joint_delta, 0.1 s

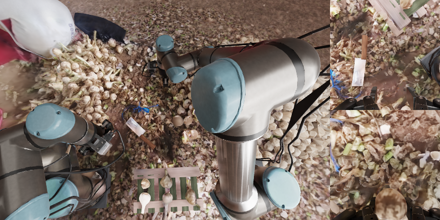R joints 110 -52 99 -138 -90 111, 548 -14 86, 0 0 -100, 100 -2 0, 49. L joints 21 -140 146 -96 -90 -120, 184 243 276, 0 0 -100, -78 62 0, 53. Camera 82 -5 893, 33 0 -94, -5 -100 -2

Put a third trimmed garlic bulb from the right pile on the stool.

R504492502510501496460 L500500500500500500499
